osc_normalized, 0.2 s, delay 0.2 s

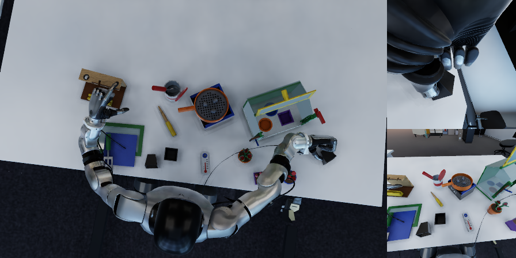R 293 -460 23, -62 -58 -53, -72 69 8, 34, tips -13 -73 135, -13 -121 132, 0 -81 80, 14 -82 76, 29 -85 72. L 335 255 152, 61 -77 -18, 57 27 77, 88, tips -18 36 135, -21 148 127, -1 80 80, 14 84 74, 31 84 74. Camera 85 -33 1461, 14 3 -99, 20 -98 0

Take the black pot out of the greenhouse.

[-0.001, -0.006, 0.011, -0.010, -0.006, 0.003, -0.13, 0.000, 0.000, 0.000, 0.000, 0.000, 0.000, 0.000, 0.000, 0.000, 0.000, 0.000, 0.000, 0.000, 0.000, 0.000, 0.000, 0.000, 0.000, 0.000, 0.000, 0.000, -1.00, 0.000, 0.000, 0.000, 0.000, 0.000, 0.000, 0.000, 0.000, 0.000, 0.000, 0.000, 0.000, 0.000, 0.000, 0.000]
